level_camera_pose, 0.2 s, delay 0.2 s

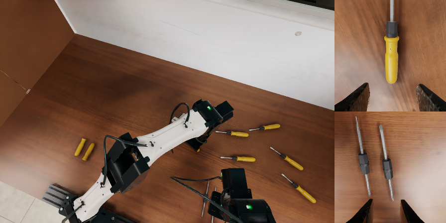R 173 684 -41, 0 100 -1, 94 0 -35, 26. L 106 698 190, -1 100 -1, 67 1 74, 48. Camera 771, 0 91 41, 100 0 0
R543671240500600499594500465026 L526675298499600499567501574048

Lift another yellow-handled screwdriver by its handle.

R543671240500600499594500465025 L528687295498600499567502575048
